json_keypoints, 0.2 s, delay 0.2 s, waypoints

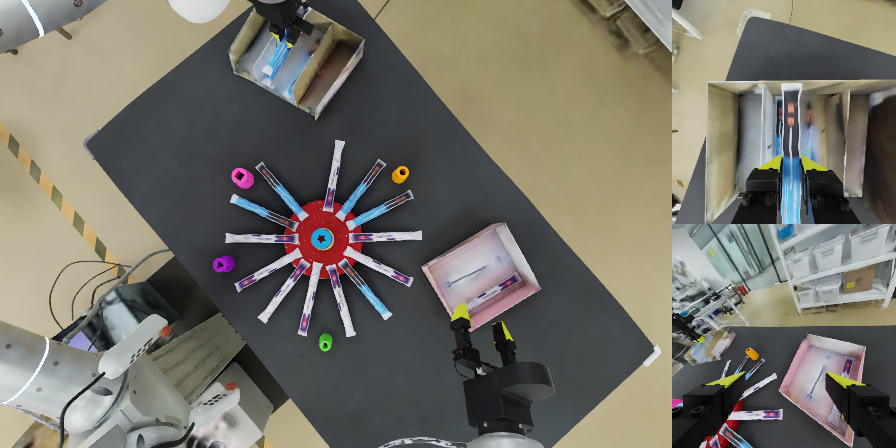R 704 -264 201, 56 53 -64, 37 -85 -37, 85. L 794 383 88, 0 0 -100, 34 -94 0, 16. Camera 601 -7 845, 3 4 -100, 77 -64 0
{"right": {"points": [637.0, -326.7, 277.8, 684.3, -218.9, 220.3, 723.6, -308.1, 181.3]}, "left": {"points": [793.8, 382.5, 207.6, 799.9, 365.9, 87.5, 787.5, 400.2, 87.7]}}

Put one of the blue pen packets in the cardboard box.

{"left": {"points": [794.5, 381.4, 196.4, 797.6, 372.1, 76.4, 790.9, 391.0, 76.4]}}
